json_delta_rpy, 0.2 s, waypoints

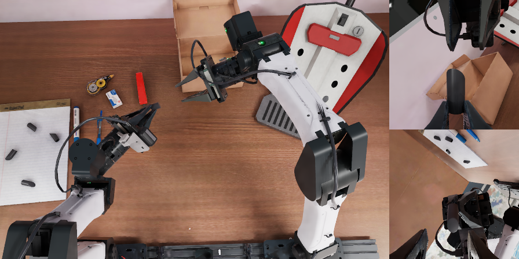R 360 43 242, -18 89 -41, -76 -39 -51, 34. L 329 121 217, 73 -68 4, -51 -58 -64, 12. Camera 18 25 913, 35 -1 -94, -3 -100 0

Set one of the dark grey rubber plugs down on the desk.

{"right": {"position": {"x": -5.4, "y": 5.8, "z": 0.8}, "rotation": {"roll": 1.0, "pitch": 1.1, "yaw": 0.5}}, "left": {"position": {"x": 8.7, "y": -5.1, "z": -2.8}, "rotation": {"roll": 0.5, "pitch": -0.1, "yaw": 1.5}, "grip": 0.06}}
